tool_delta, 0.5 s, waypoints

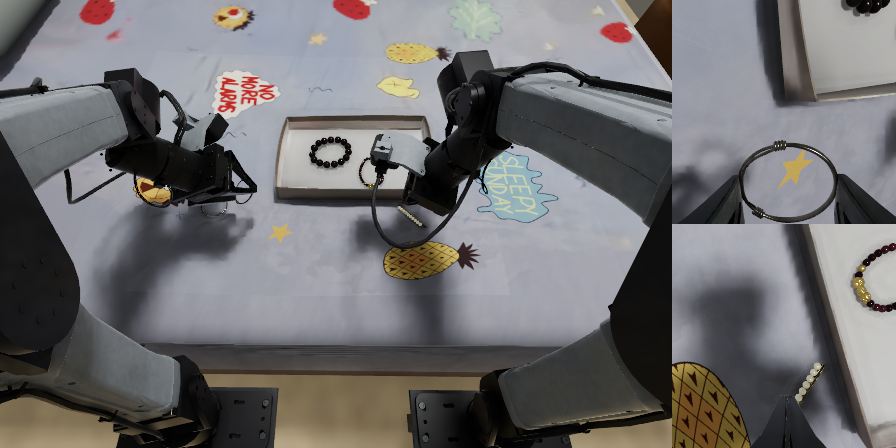R 117 470 315, -32 94 12, 29 -3 96, 0. L -161 472 334, 54 81 23, 84 -53 -8, 46. Camera 564, 0 87 50, 100 0 0

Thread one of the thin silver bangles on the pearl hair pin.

R508504496499501498500 L505502497499501501495
